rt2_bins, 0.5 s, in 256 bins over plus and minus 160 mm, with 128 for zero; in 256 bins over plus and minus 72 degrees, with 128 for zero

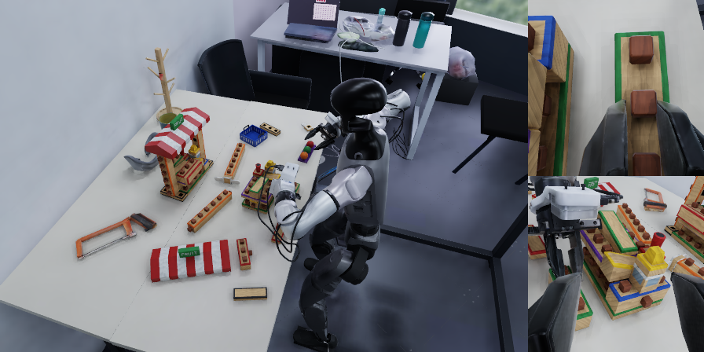R 166 -135 166, 58 80 -15, 81 -55 20, 46. L 200 -10 46, -5 -70 -71, -100 8 -1, 13. Camera 13 864 972, 23 -68 -70, -95 -31 0

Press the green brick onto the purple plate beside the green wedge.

0 128 128 128 128 128 128 111 160 133 215 129 131 127 254
